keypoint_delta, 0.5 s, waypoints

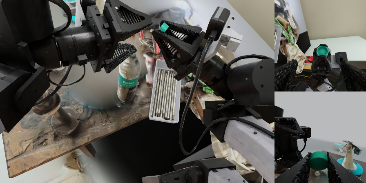R 80 249 262, -83 -24 50, 51 0 86, 30. L 30 249 242, 88 16 44, 22 -97 -7, 85. Camera 680, 11 89 45, 99 -12 0

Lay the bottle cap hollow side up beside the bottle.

R500500500515500526485500474 L541504520498506498503483506
